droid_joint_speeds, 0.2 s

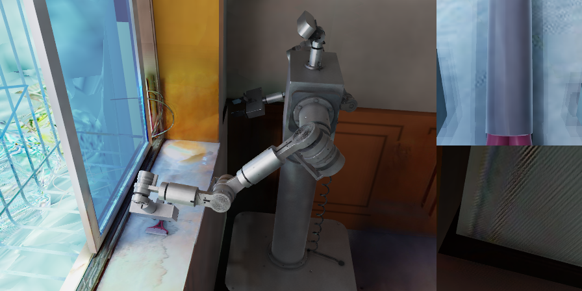R joints 60 -85 73 118 -47 -26 -152, 315 -417 99, 93 -2 -36, 10 -95 30, 82. L joints -137 -84 102 -47 -48 91 88, 510 316 25, -3 -58 -81, -100 6 0, 50. Camera 152 1369 1094, 11 -82 -56, -99 -14 0

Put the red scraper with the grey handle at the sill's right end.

[0.00, 0.00, 0.00, 0.00, 0.00, 0.00, 0.00, 0.00, 0.02, -0.01, 0.01, 0.00, 0.01, -0.02, 0.00, 0.40]
